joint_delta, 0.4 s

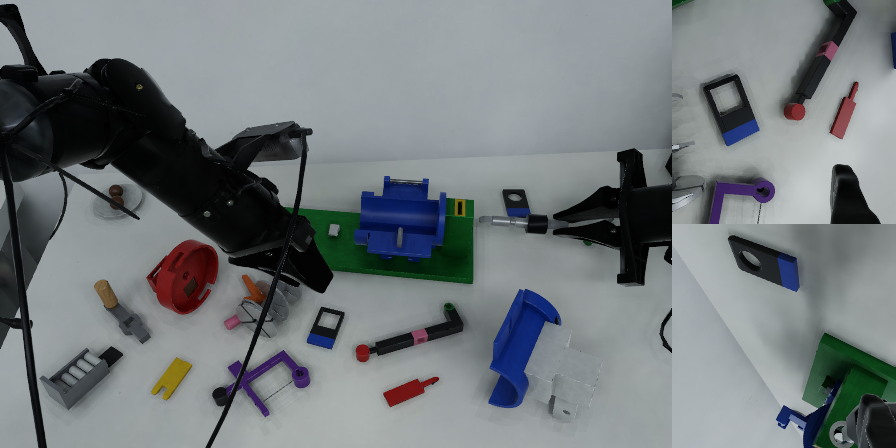R joints -11 118 -62 79 48 12, 433 -222 70, 45 66 -60, -86 15 -48, 11. L joints -16 104 -72 -41 60 38, 315 68 144, -1 -56 -83, -57 -68 46, 30. Camera -12 20 547, 69 4 -72, 0 -100 -5

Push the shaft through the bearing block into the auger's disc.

R500500500500500500489 L431549424698523679494
